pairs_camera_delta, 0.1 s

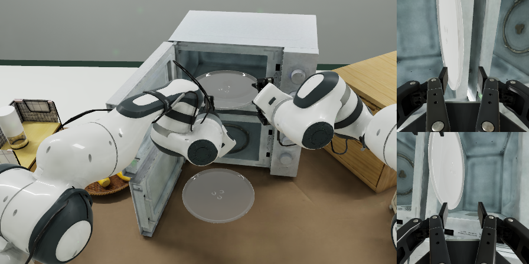R 174 -116 1076, -25 -36 90, -5 -92 -39, 50. L 38 -71 1150, 9 -35 93, 1 94 35, 46. Camera 967, -4 -79 -61

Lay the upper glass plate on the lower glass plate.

R: position x=+0 y=+0 z=+0 rotation rx=-0.1 ry=-0.1 rz=-0.1 grip=+1 | L: position x=+6 y=-18 z=+26 rotation rx=-0.5 ry=+0.7 rz=+0.0 grip=+1
